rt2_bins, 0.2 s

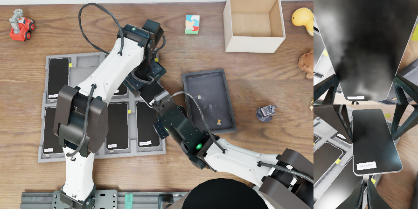R 278 20 92, 68 45 -57, 55 -83 0, 7. L 357 60 96, -8 -7 -99, 66 -75 0, 76. Camera 18 15 885, 33 1 -94, 0 -100 -2

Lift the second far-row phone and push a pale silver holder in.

0 128 128 128 128 128 127 255 130 130 128 128 129 146 88
